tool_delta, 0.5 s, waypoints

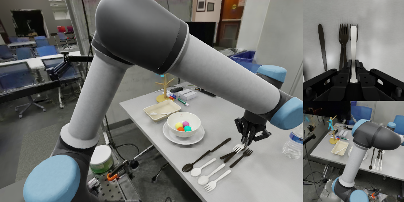R 365 464 459, -4 100 -3, 54 0 -84, 7. Camera 575, -3 49 87, 100 5 0

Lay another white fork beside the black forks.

R507531579500499500493
